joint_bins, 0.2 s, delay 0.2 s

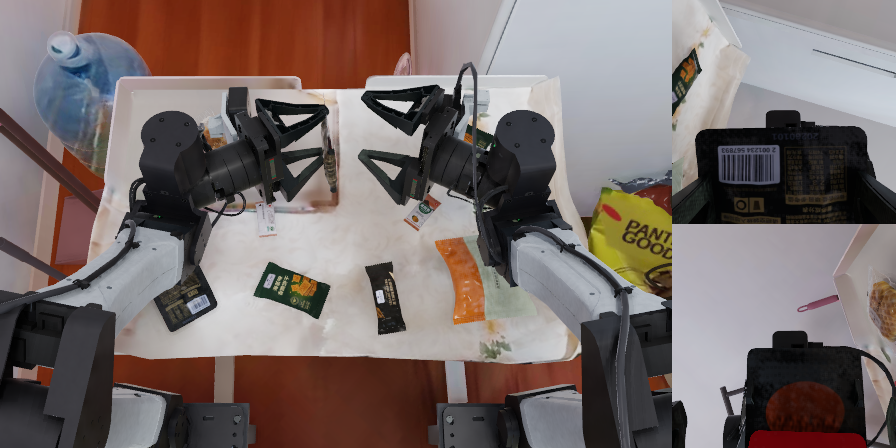R joints 11 85 33 41 -50 97, 344 -35 195, 48 87 -11, -28 3 -96, 97. L joints -11 87 33 41 50 -95, 343 31 182, 46 -87 -14, 30 0 96, 70. Camera 1 1 864, 32 1 -95, 0 -100 -1

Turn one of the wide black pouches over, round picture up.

135 128 128 128 127 128 255 128 128 128 128 128 128 167
